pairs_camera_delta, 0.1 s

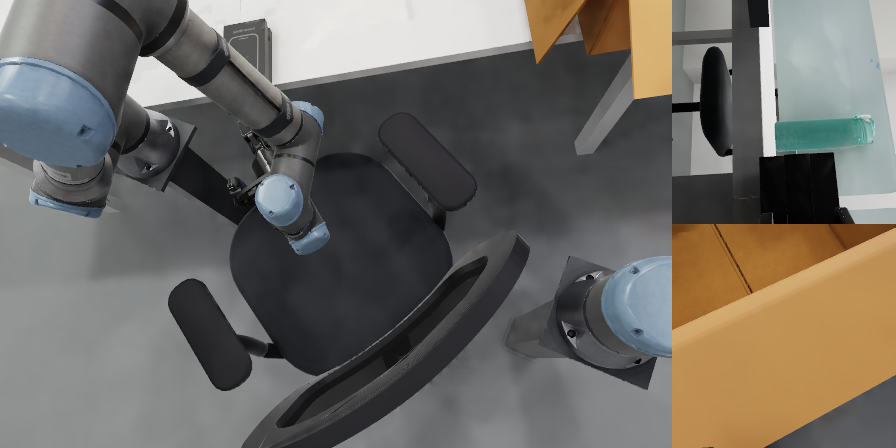R 556 -274 402, 38 -15 91, 89 34 -31, 88. L -192 -223 969, -47 -82 34, -21 -27 -94, 34. Camera 833, -21 -27 -94

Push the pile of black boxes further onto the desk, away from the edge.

L: position x=+0 y=+0 z=+0 rotation rx=-0.1 ry=+0.0 rz=+0.0 grip=-20
